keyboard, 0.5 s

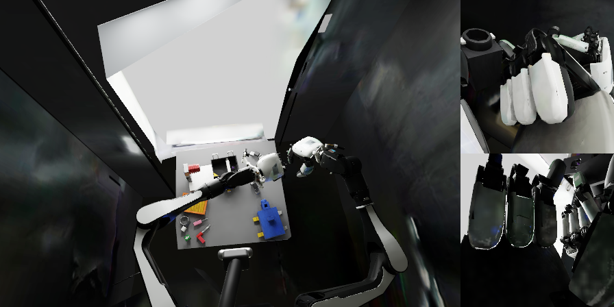R 241 993 408, -66 66 -36, 36 -13 -92, 46, tips 47 104 72, 52 36 79, 23 78 2, 36 76 -13, 48 75 -28. L 147 1018 410, 37 93 -1, 87 -34 35, 33, tips 30 -105 65, 35 -50 71, 9 -85 -1, 27 -83 -16, 40 -82 -29. Camera 1189, -2 90 43, 100 2 0

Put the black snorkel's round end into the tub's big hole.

R> a23 r2 s14 k1 e5 j11 z5 L> a33 r56 w4 i8 q7 l6 x33
